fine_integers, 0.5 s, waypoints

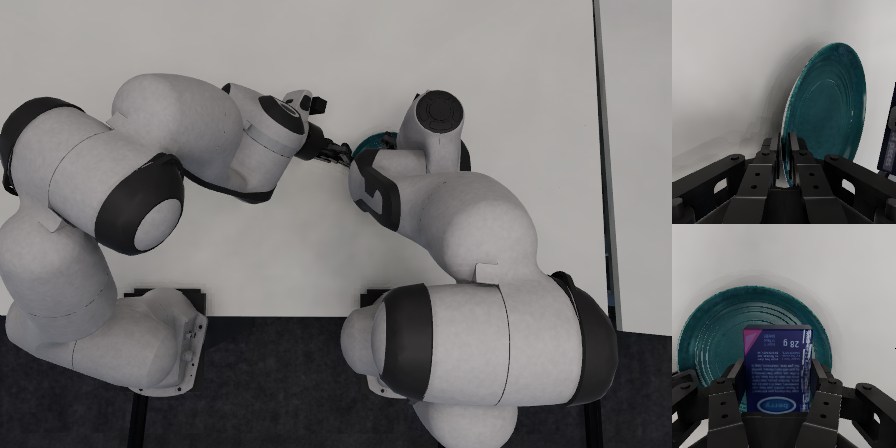R 328 -263 100, 0 0 -100, -44 -90 0, 48. L 344 -140 37, -17 -71 -69, -15 -67 73, 6. Camera 77 -117 1206, 11 0 -99, 0 -100 0
32841,-26253,9984,-30593,7015,24,4759,34364,-14005,3654,23169,-2593,-1283,650

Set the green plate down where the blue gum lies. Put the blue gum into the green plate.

32501,-26754,10709,-31228,3176,89,756,34501,-14368,2931,23452,-2344,-941,1911
